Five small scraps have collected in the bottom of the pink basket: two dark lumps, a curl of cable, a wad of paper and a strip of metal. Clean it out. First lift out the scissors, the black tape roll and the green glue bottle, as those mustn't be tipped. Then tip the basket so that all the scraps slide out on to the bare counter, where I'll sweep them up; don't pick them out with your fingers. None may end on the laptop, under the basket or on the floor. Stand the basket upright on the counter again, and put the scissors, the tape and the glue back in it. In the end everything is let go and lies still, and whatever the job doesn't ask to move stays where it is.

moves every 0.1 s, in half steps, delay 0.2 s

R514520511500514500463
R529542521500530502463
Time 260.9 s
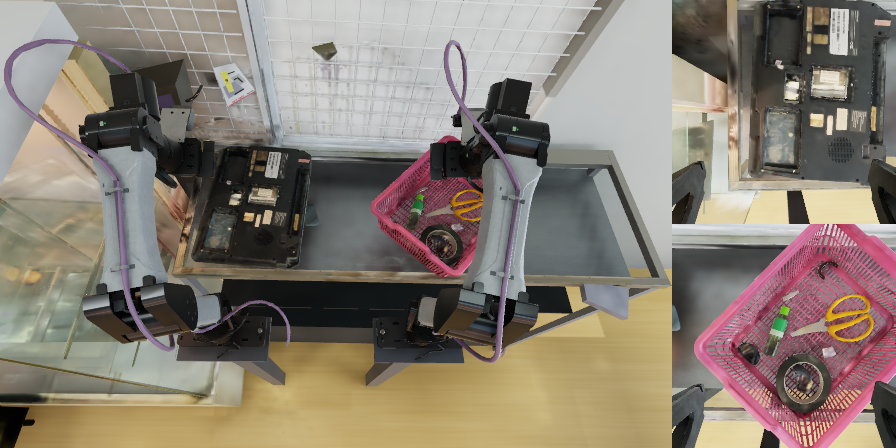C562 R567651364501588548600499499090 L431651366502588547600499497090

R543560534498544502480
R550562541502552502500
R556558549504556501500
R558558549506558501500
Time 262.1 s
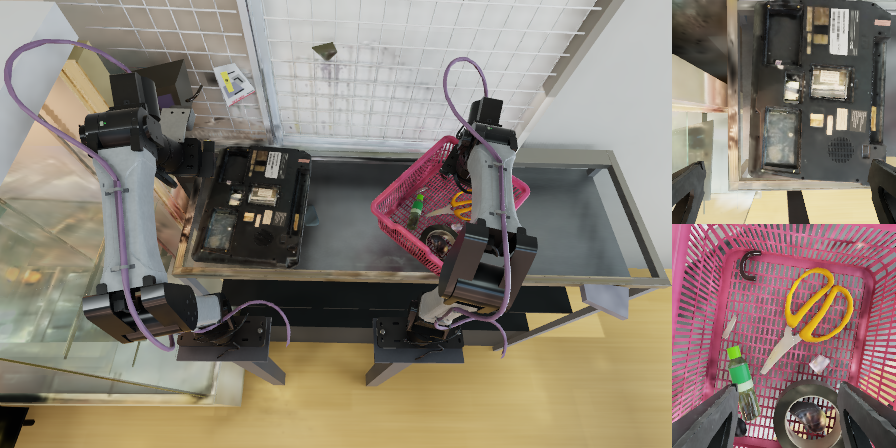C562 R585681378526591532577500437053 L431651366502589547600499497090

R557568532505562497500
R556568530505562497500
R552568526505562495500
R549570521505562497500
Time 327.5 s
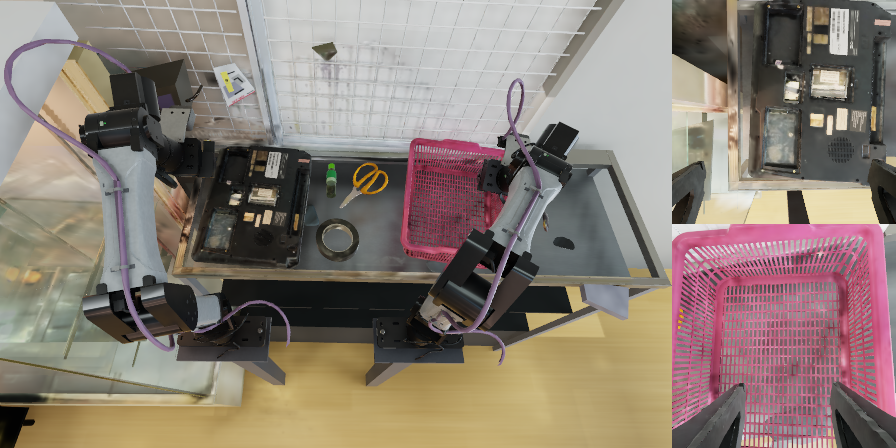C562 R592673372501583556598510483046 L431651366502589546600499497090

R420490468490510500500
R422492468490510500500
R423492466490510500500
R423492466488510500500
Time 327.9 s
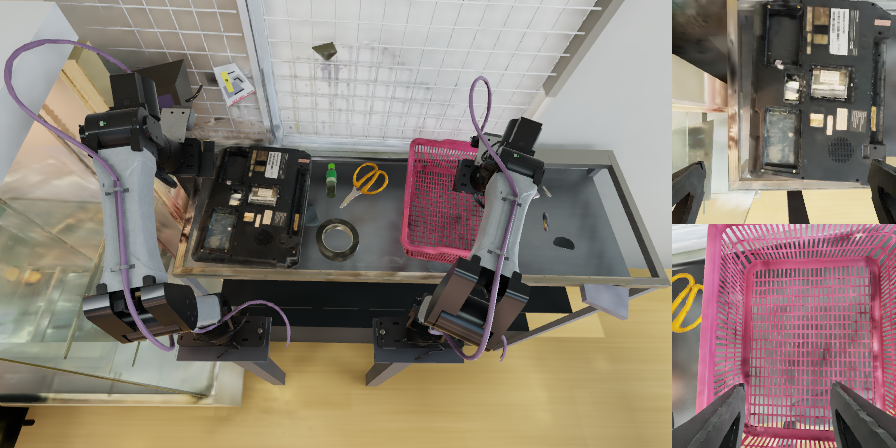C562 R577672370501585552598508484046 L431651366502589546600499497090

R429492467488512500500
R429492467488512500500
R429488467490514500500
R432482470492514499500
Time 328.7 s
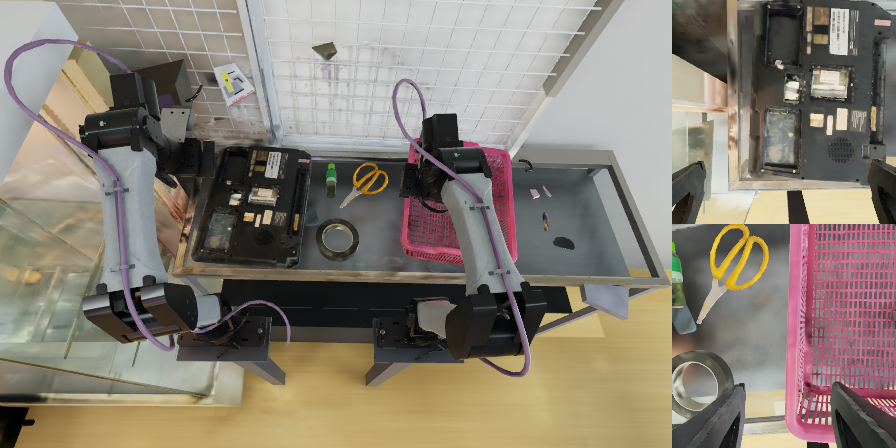C562 R550672364500591542599507486046 L431651366502589546600499497090

R437484479492516497500
R439486479492514497500
R439494479492514497500
R441502479492514497500
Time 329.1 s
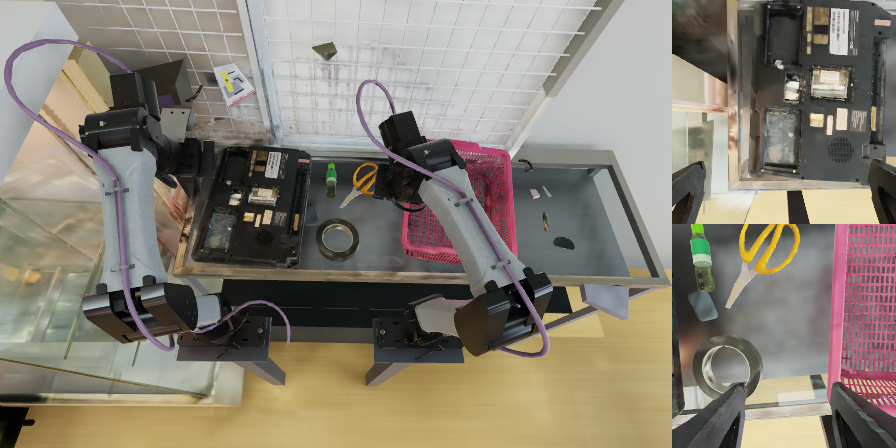C562 R535670361500592538599506486046 L431651366502589546600499497090

R443506480492514497500
R456528486494514497500
R469546490494512497500
R481556495496512497500
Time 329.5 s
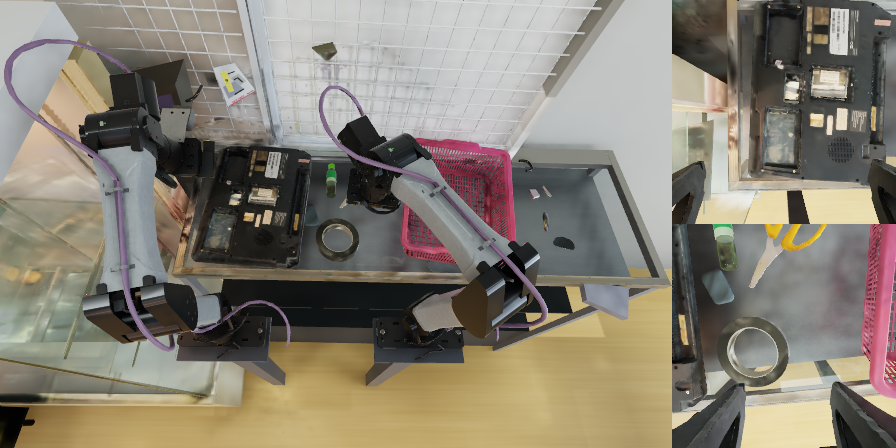C562 R522673357501595532599504485046 L431651366502589546600499497090

R490570500496508497500
R495576505498506498500
R499574508498504498500
R498574512498504500500
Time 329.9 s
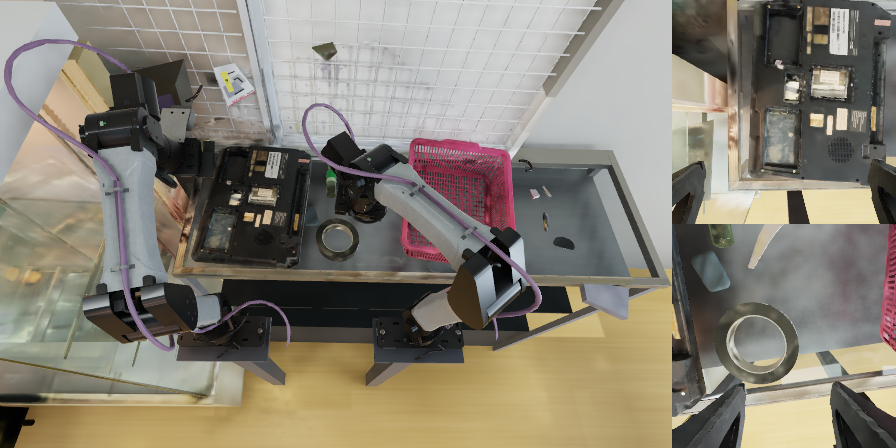C562 R519685355504596526598501482046 L431651366502589546600499497090

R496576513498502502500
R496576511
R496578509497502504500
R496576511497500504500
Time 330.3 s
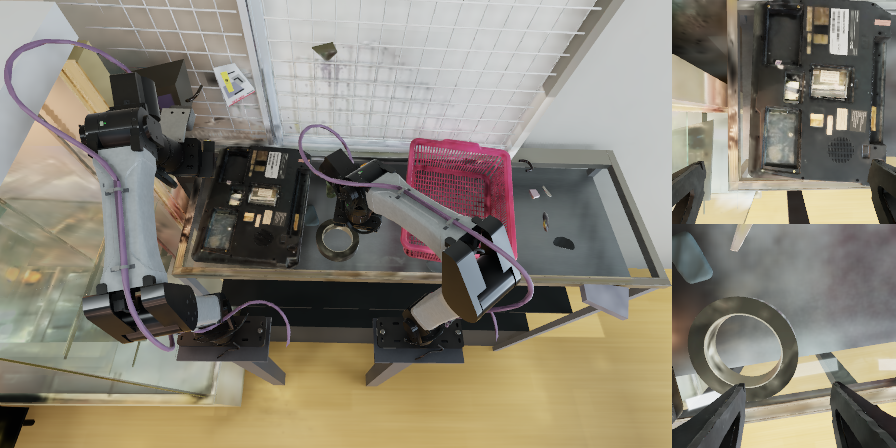C562 R519699355506597522598499481046 L431651366502589546600499497090

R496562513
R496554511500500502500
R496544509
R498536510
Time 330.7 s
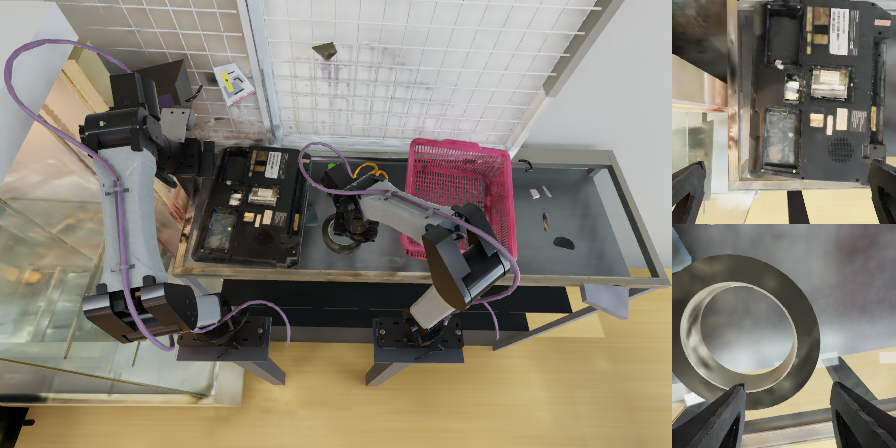C562 R519711355505598519598498480046 L431651366502589546600499497090

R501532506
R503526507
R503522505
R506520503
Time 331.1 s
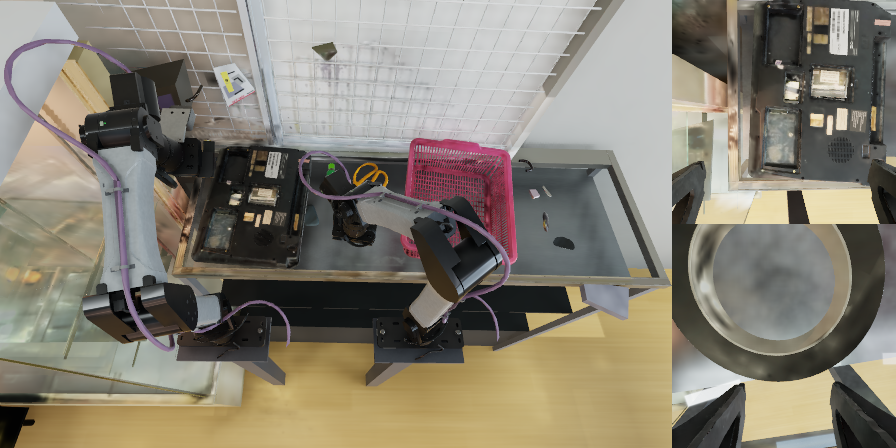C562 R518716355504598519598499480046 L431651366502589546600499497090

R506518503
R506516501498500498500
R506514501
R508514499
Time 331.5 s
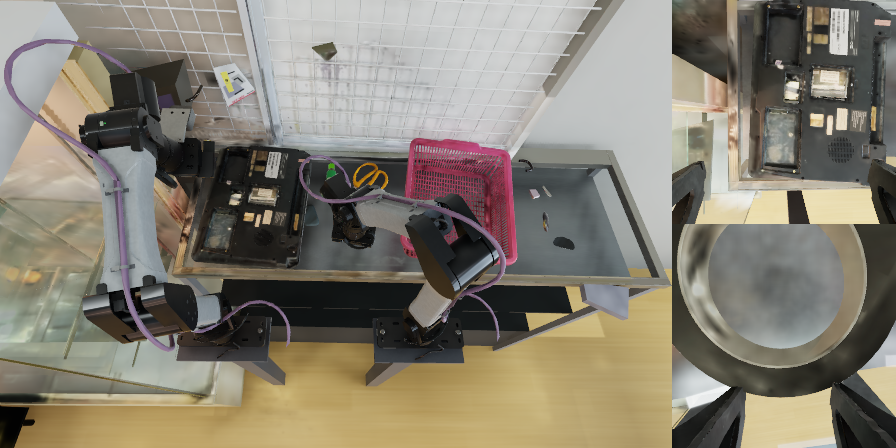C562 R518719356504598520598500480046 L431651366502589546600499497090

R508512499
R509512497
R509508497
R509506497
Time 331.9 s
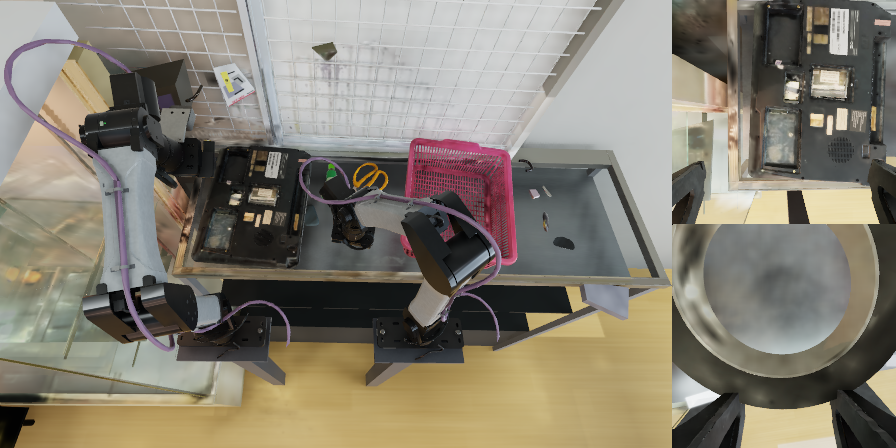C562 R518721356504598519598500480046 L431651366502589546600499497090

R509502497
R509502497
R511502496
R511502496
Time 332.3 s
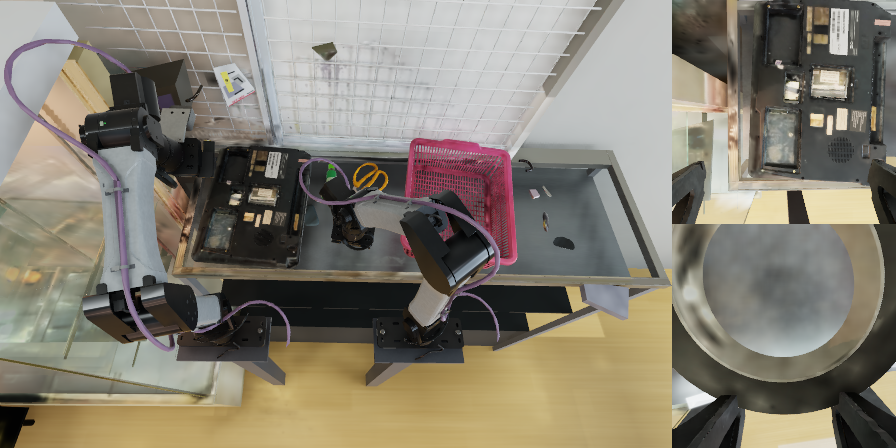C562 R518722356504598520598500480046 L431651366502589546600499497090

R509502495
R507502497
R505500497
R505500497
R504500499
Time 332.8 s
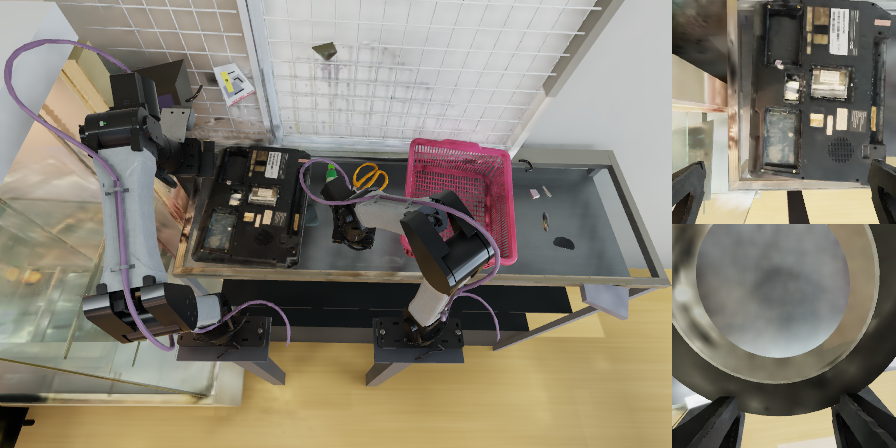C562 R518722356504598519598500481046 L431651366502589546600499497090

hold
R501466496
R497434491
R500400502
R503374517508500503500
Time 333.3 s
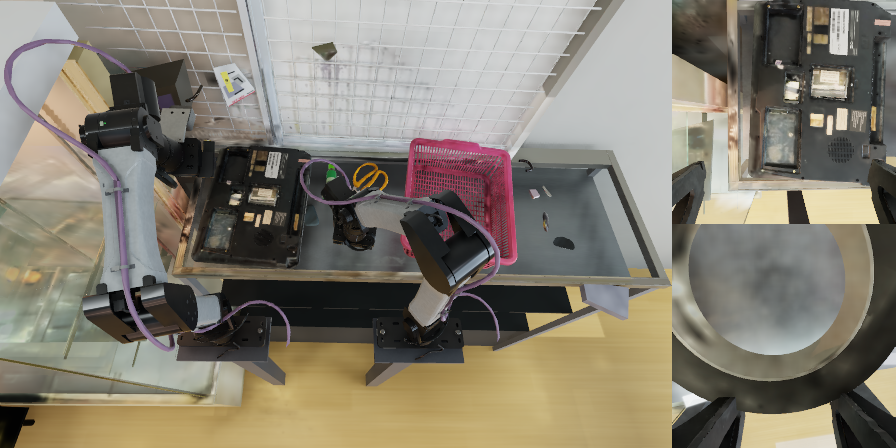C562 R520721354506598516598497481046 L431651366502589546600499497090

R524402537506500503500
R549440545
R559472547
R548498549496494499500
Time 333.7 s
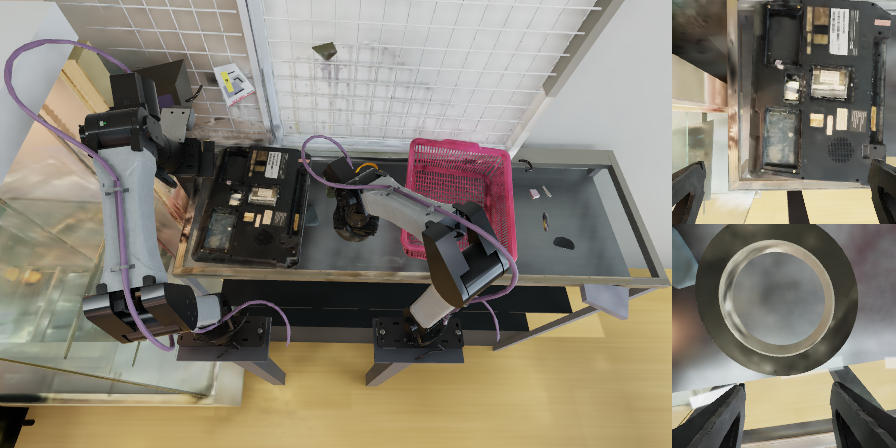C562 R522706361505598521598500478046 L431651366502589546600499497090

R537518555500492502500
R520520548502492502500
R505530540505492505500
R493536529507492505500
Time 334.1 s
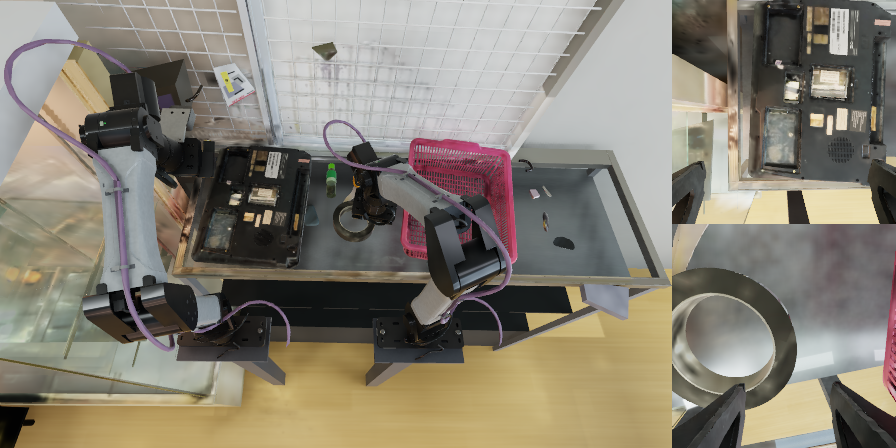C562 R532707365508598516597496477046 L431651366502589546600499497090

R488534522507494505500
R489536516505496505500
R489530518507498505500
R489528518507498507500
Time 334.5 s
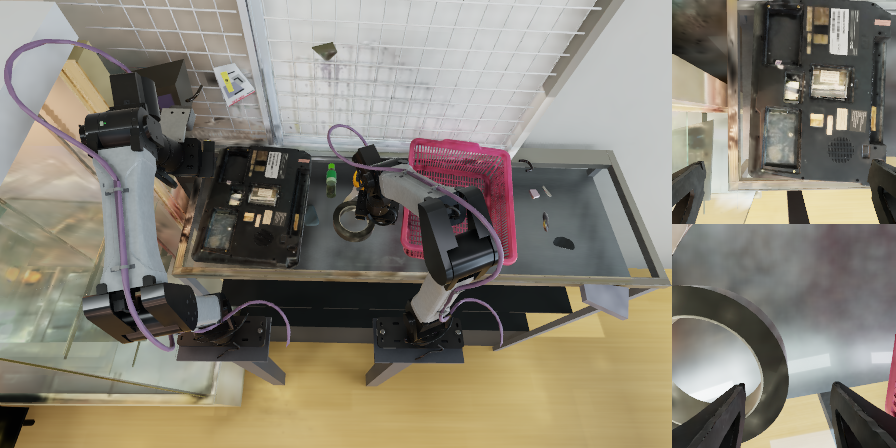C562 R533714368508598516598496480046 L431651366502589546600499497090

R489520516505498505500
R489516516505500505500
R487514514505500505500
R490516510505500505500
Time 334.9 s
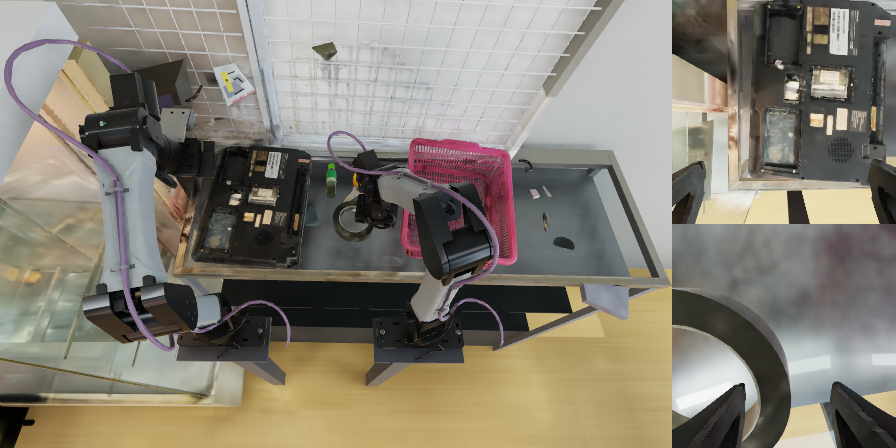C562 R533718368507598517598496481046 L431651366502589546600499497090

R490516508505500505500
R490516510505500505500
R490516512505500505500
R490510512503500505500
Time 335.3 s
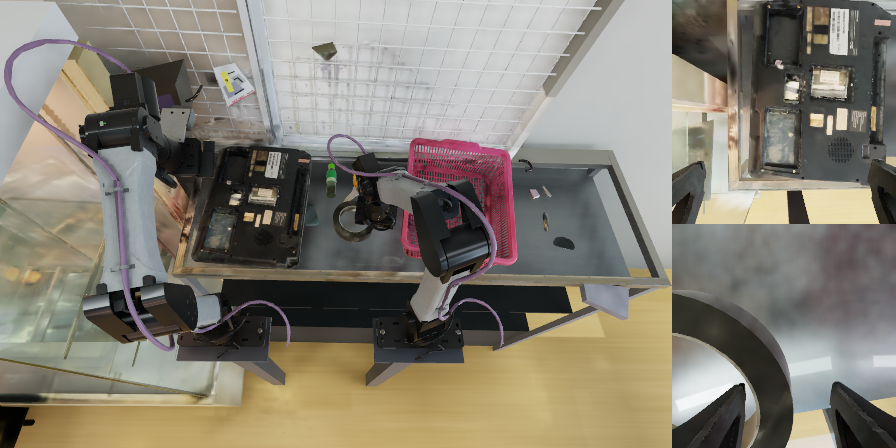C562 R533721368507598517598497481046 L431651366502589546600499497090

R490506510503500505500
R490500510503500505500
R490500510505500505500
R490500510503500505500
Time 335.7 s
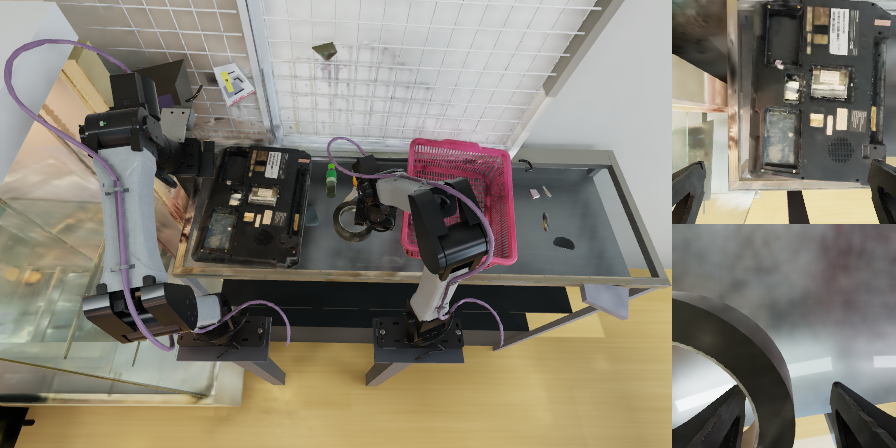C562 R533722368507598517598497481046 L431651366502589546600499497090

R490500508503500505500
R491500506
R493498505
R495498503
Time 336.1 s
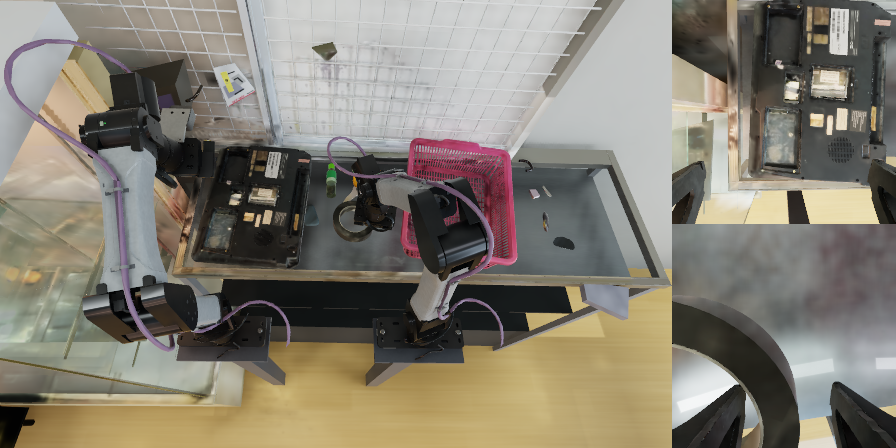C562 R532722369506598518598498481046 L431651366502589546600499497090

hold
hold
hold
R500500502500500500460
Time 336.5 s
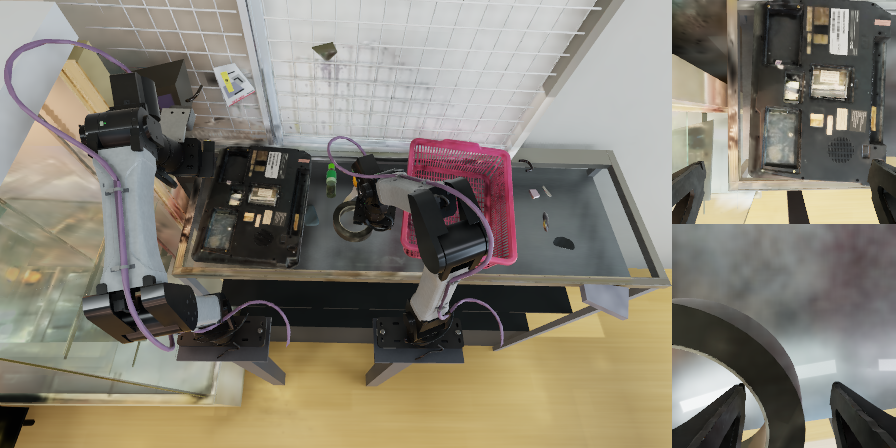C562 R532722369505598519598499481046 L431651366502589546600499497090

R500498502500500500460
R500498502500500500474
R500498502500500500488
R500498502500500500488
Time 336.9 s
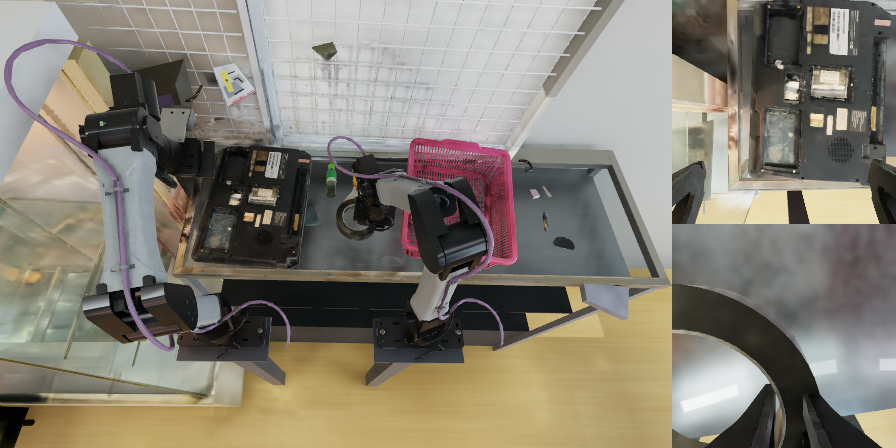C562 R532722369505598518598499480013 L431651366502589546600499497090

R500498502500500500488
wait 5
R500472498
R503446496
R509408497
R515378497
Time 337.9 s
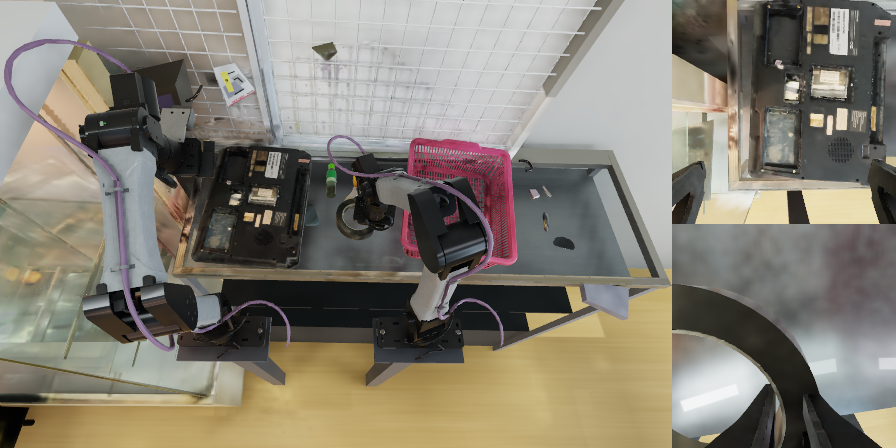C562 R532721370505598517598498480013 L431651366502589546600499497090

R532362489
R548366480
R569380467494498497490
R580392463492496497490
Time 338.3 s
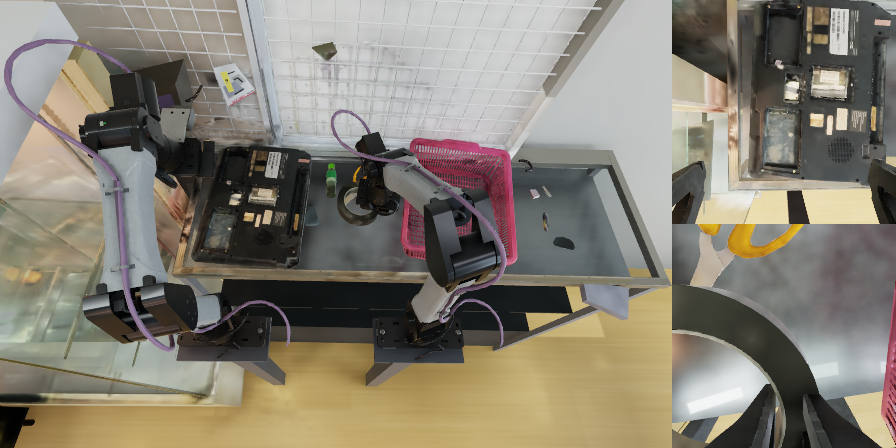C562 R534701373504597522598501479013 L431651366502589546600499497090

R588400461492494497490
R592404461494494497490
R588424463494492497490
R584440464496490497490
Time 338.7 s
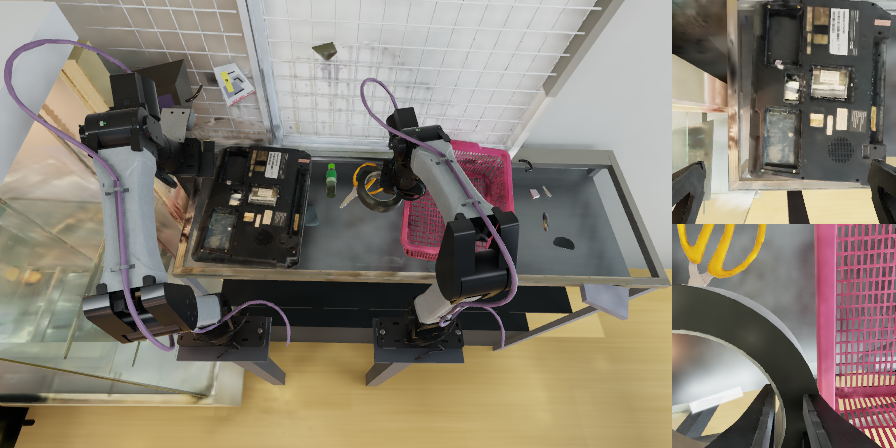C562 R548684371505598521597500476013 L431651366502589546600499497090

R573456466496488499490
R574468470498488500490
R576474475500488500490
R575478479502488500490
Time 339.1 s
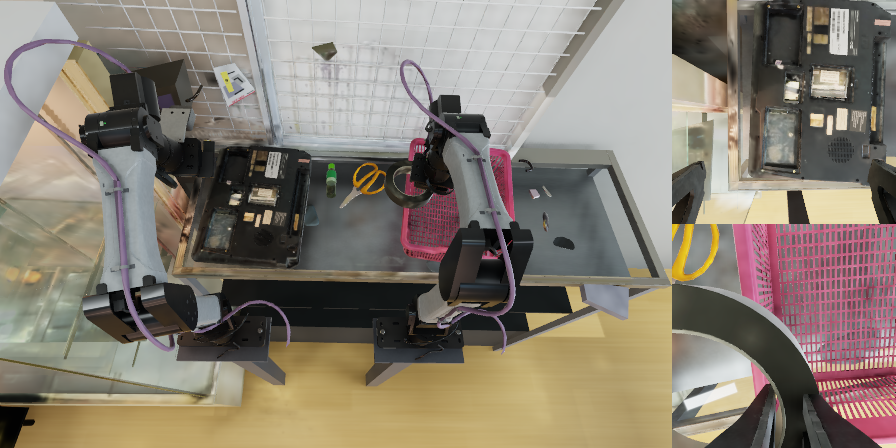C562 R563677368506598518597498476013 L431651366502589546600499497090

R574486483504488501490
R573496487504488501490
R571504488504488501490
R560528494504488501490
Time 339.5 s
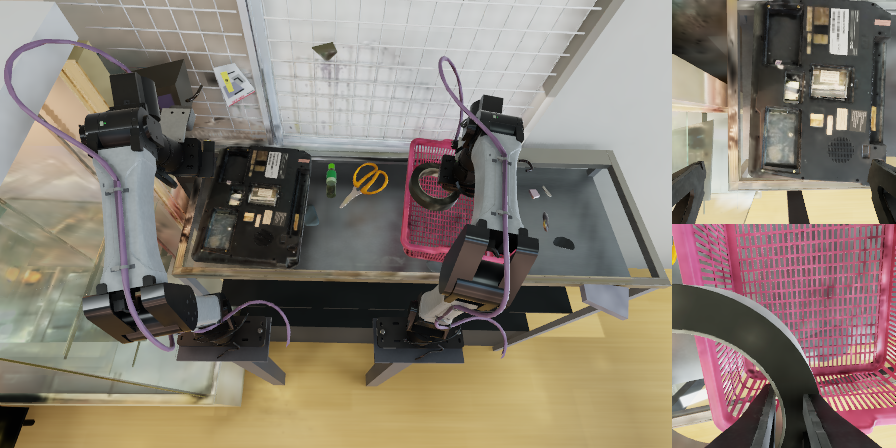C562 R577676365506598517597498476013 L431651366502589546600499497090

R551552501504488501490
R540566505504488501490
R525580506504490501490
R516584513506492499490
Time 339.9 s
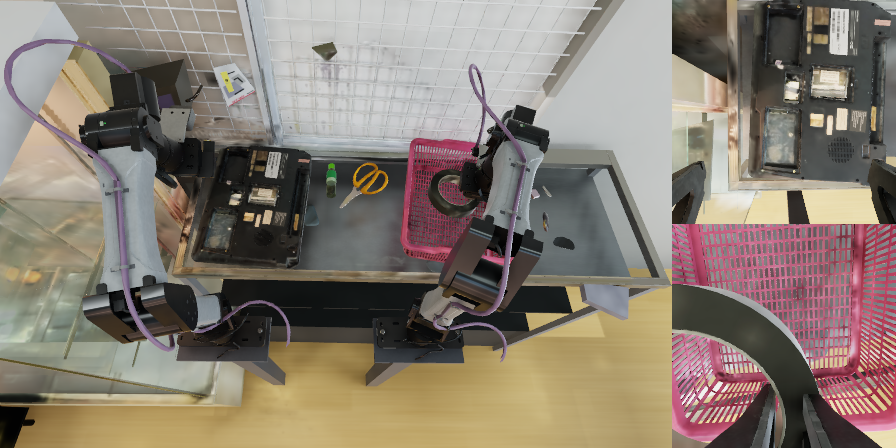C562 R587682362505598516597498477013 L431651366502589546600499497090

R507584516508494499490
R507586517508496499490
R507588519511498498490
R505582517511498498490
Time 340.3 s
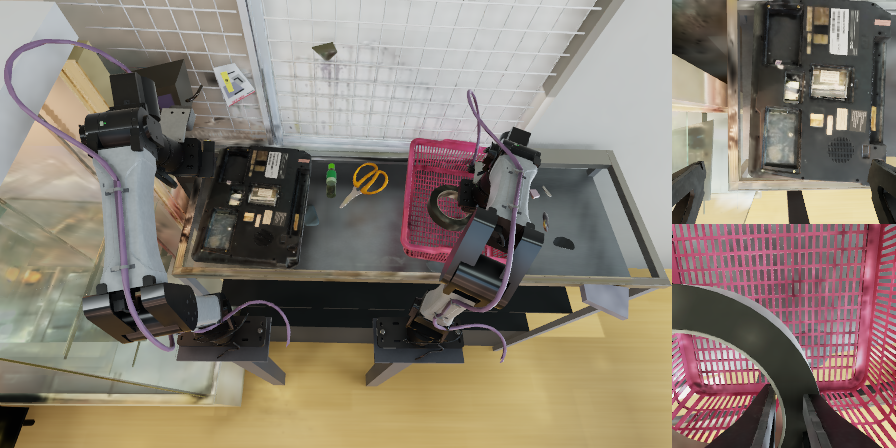C562 R588695361504599515598499480013 L431651366502589546600499497090

R505576517511498498490
R507564519511498498490
R505550517511498498490
R503544515508498499490
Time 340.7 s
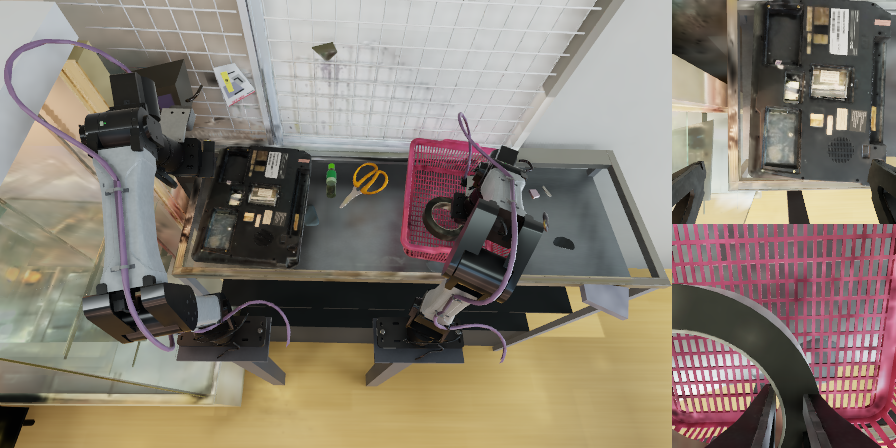C562 R588708361505599516598499480013 L431651366502589546600499497090

R502538511508498499490
R501534508506498501490
R499532504
R499528504
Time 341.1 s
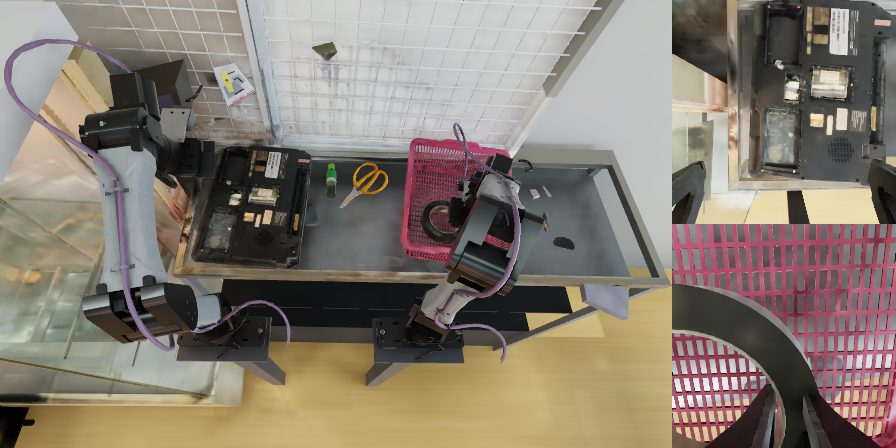C562 R589714363505598517598498480013 L431651366502589546600499497090

R498526502
R496524499
R496524499
R496522499
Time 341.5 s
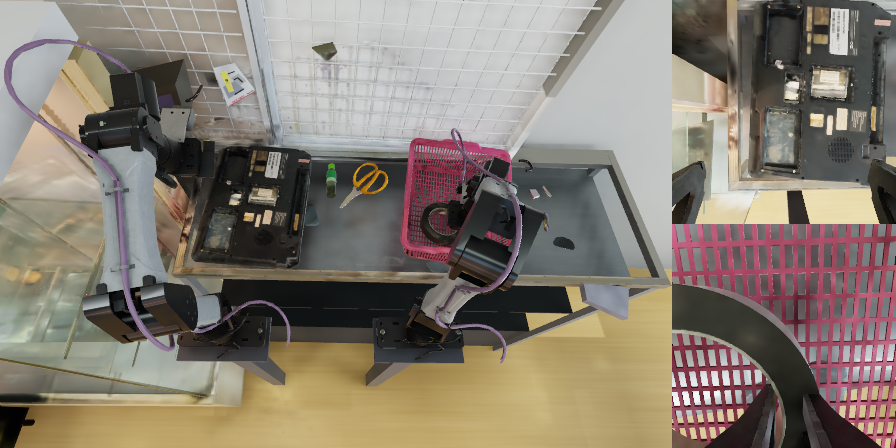C562 R589717363506598518598498480013 L431651366502589546600499497090

R496520499
R494516497
R494512497
R494510497
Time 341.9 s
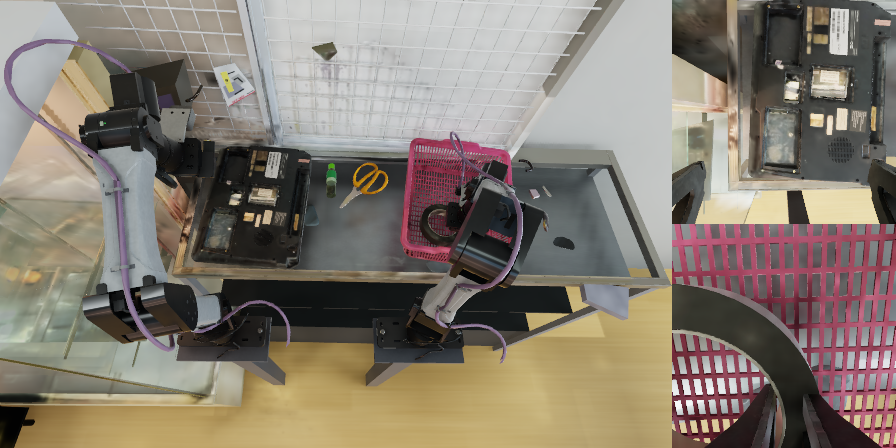C562 R589719364506598518598498480013 L431651366502589546600499497090

R495508495
R495510495
R495508495
R496504497
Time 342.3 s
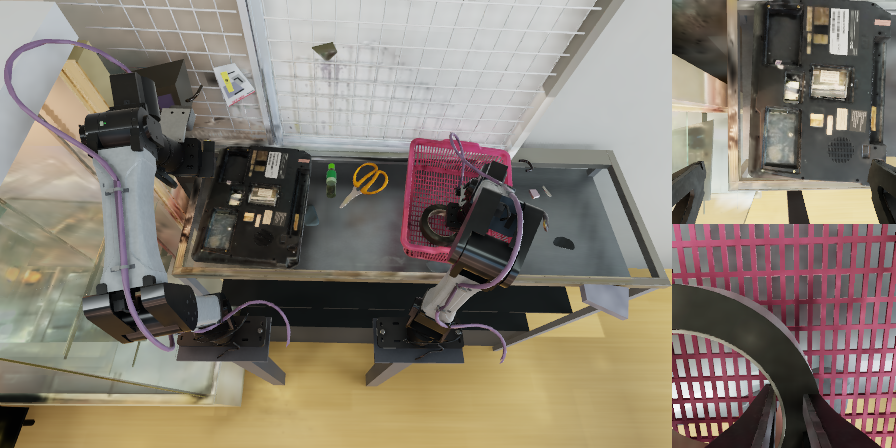C562 R589720363505598519598498480013 L431651366502589546600499497090

hold
hold
hold
hold
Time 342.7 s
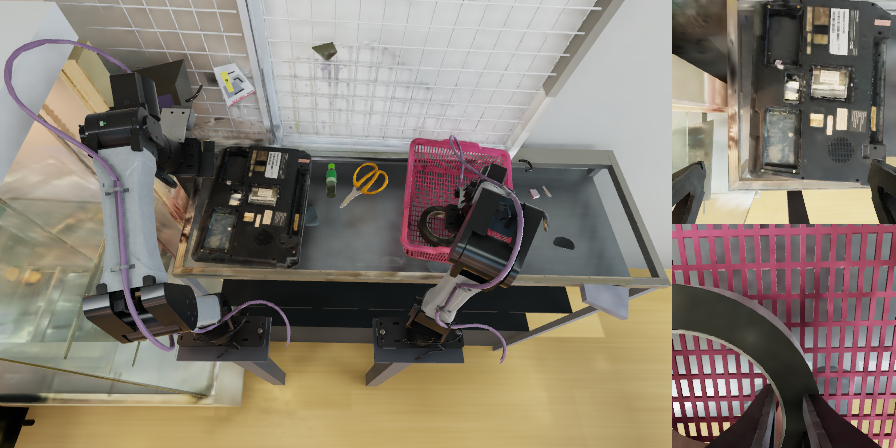C562 R588721363504598519598499481013 L431651366502589546600499497090

R500498500500500500534
R500498500500500500534
R500498500500500500527
hold
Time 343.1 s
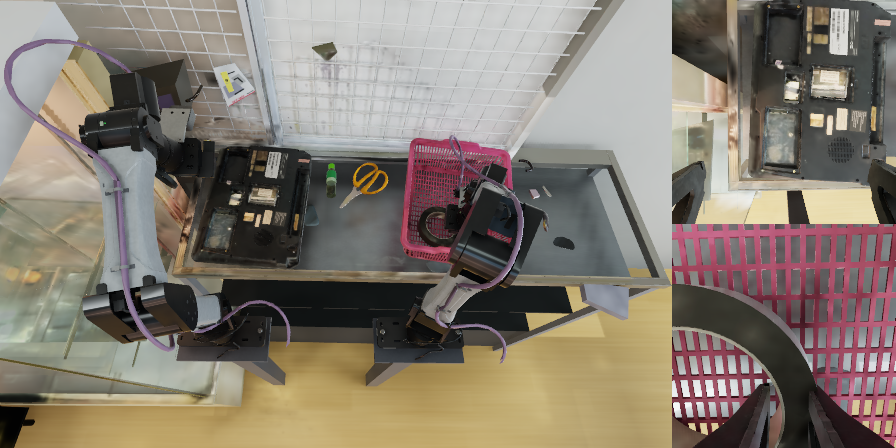C562 R588721363504598519598500481045 L431651366502589546600499497090

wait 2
R500466500
R500434500
R502392502
R501362504
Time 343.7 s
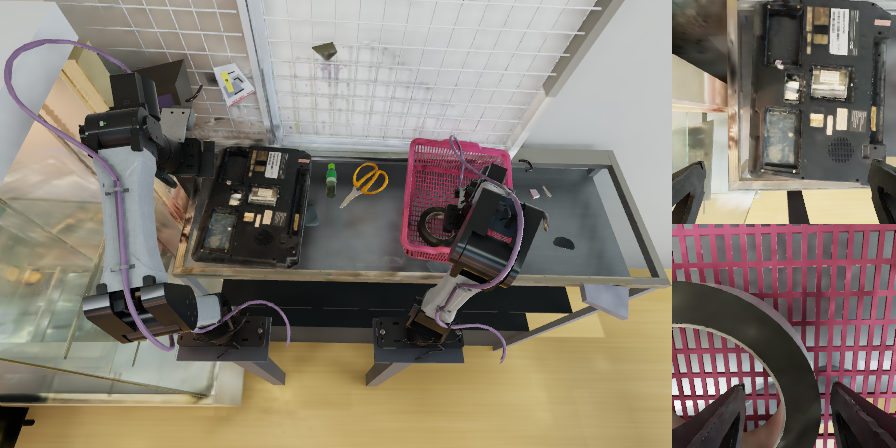C562 R588719362503598518598500481046 L431651366502589546600499497090

R493356495502500500506
R483364483497498504506
R470374476495496505500
R461376477497496508500
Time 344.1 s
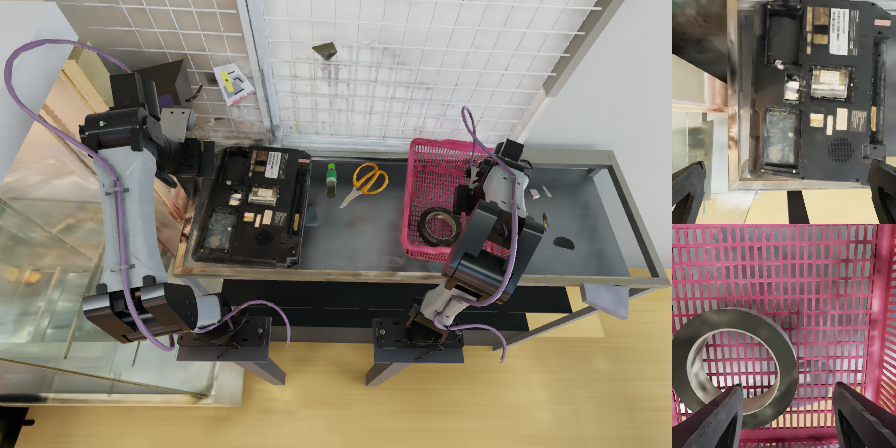C562 R590699366506597524598498481050 L431651366502589546600499497090

R435392490499496508500
R408408506498494510500
R395442518498496510500
R401468521500500510500
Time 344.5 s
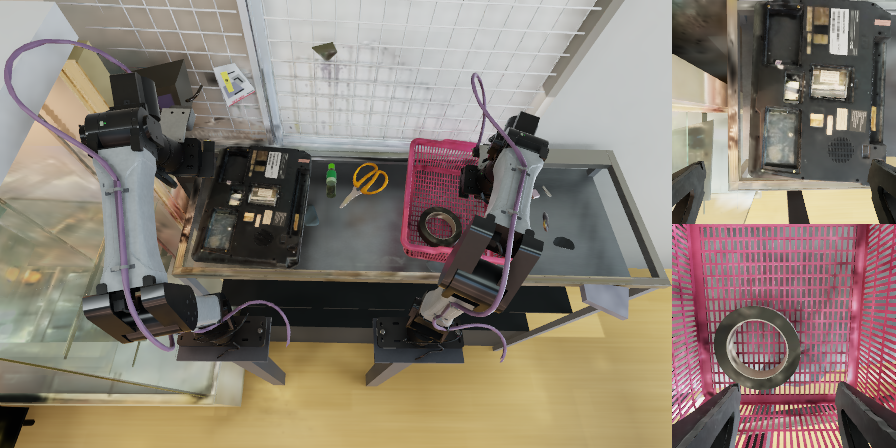C562 R584679368504596526599500485051 L431651366502589546600499497090

R417486522501506508500
R422490529501508506500
R424490537503508505500
R430492542506506503500
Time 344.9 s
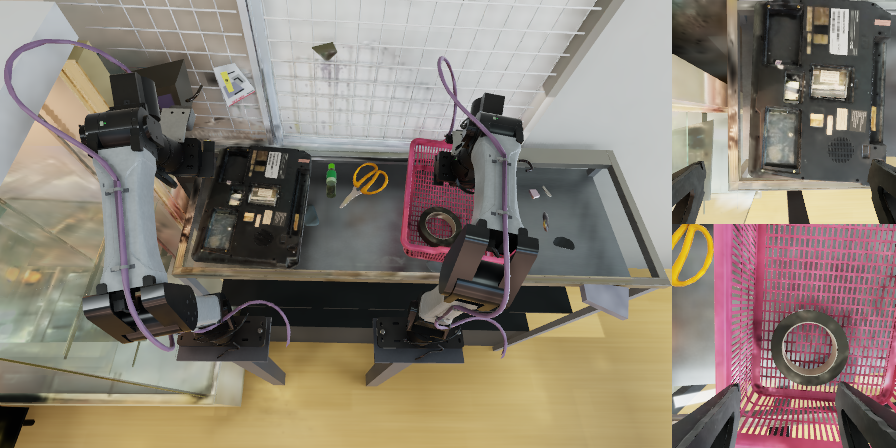C562 R568676372499596526599504489051 L431651366502589546600499497090

R431494545506508501500
R430494549508508499500
R432490553510508500500
R431494555510508500500
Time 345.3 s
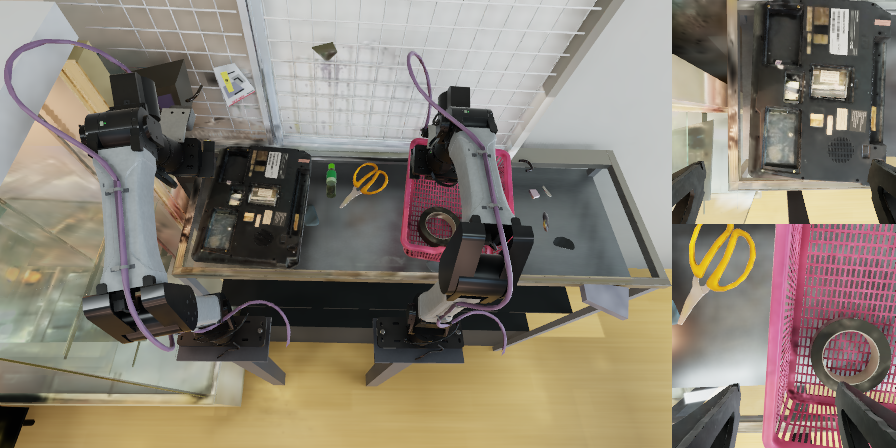C562 R555676376496596526599506491051 L431651366502589546600499497090

R431500557510508500500
R433502555510506500500
R431512555512506502500
R433516555514506502500
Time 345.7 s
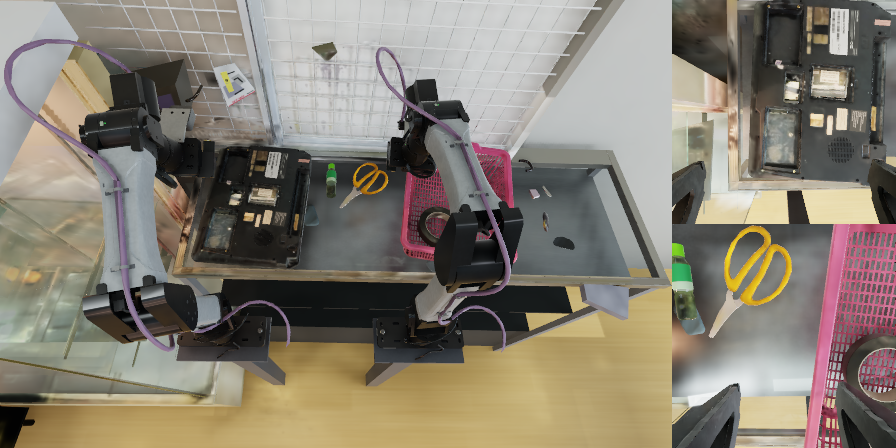C562 R543677382495596528599508493051 L431651366502589546600499497090

R435520556514506500500
R435532556512506500500
R437540556512506500500
R440542554514506502500
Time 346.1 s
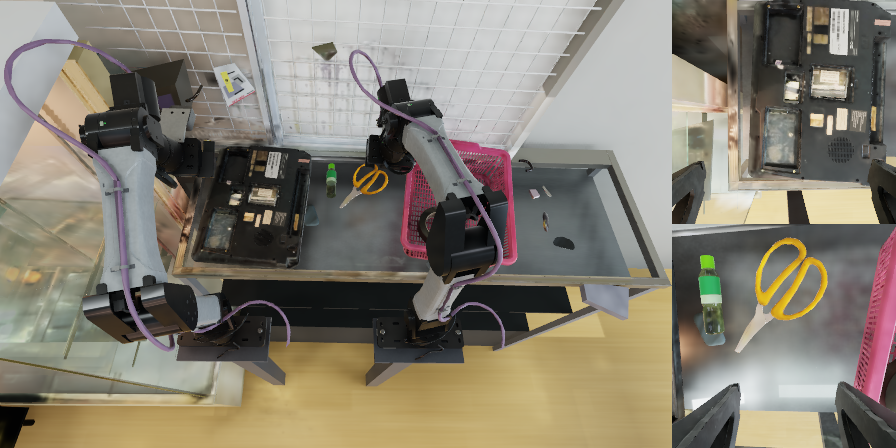C562 R532682388493595530599509494051 L431651366502589546600499497090

R440548552514506502500
R441554548512504502500
R443556547512504500500
R441560546512504500500
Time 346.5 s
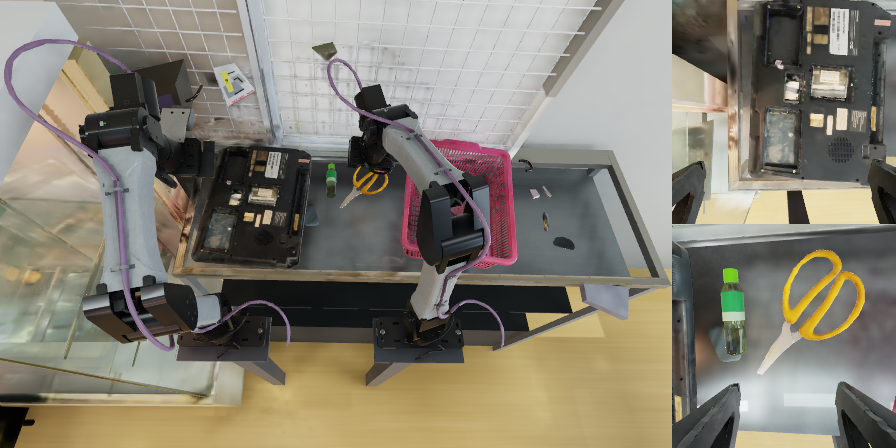C562 R522689394491594533599511495051 L431651366502589546600499497090

R441560546512504500500
R443558547512504502500
R448566542512504502500
R451570538514504502500
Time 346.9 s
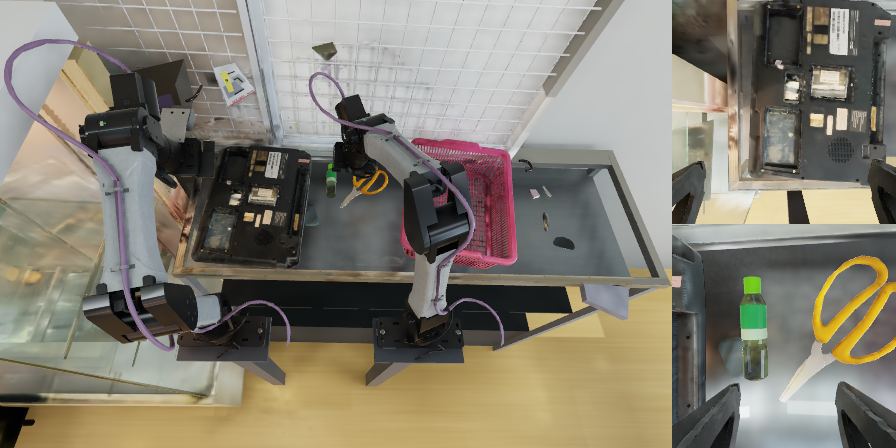C562 R513699398490593535599512497051 L431651366502589546600499497090

R460562533512502500500
R464560530512502500500
R473550528512504502500
R480542523512504502500
